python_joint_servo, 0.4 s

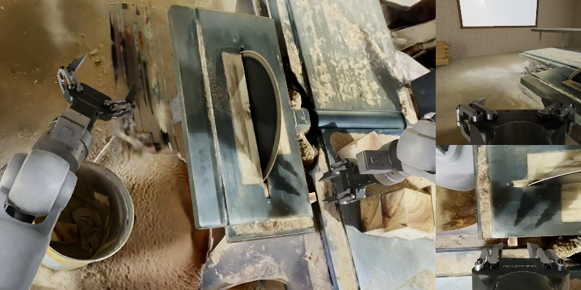R joints -123 -61 40 90 45 3 -39, 465 -343 50, -1 2 -100, 95 30 0, 45. L joints 85 -78 -33 -117 -10 26 5, 537 205 103, 95 -17 -27, -17 -98 0, 102. Camera 80 244 860, 42 -32 -85, 16 -89 42
right.servo_j([-2.143, -1.060, 0.702, 1.579, 0.786, 0.053, -0.688])
right.gripper.move(0.045)
left.servo_j([1.486, -1.367, -0.574, -2.041, -0.179, 0.460, 0.092])
left.gripper.move(0.102)

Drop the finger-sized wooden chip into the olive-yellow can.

right.servo_j([-2.154, -1.041, 0.703, 1.558, 0.748, 0.072, -0.694])
right.gripper.move(0.044)
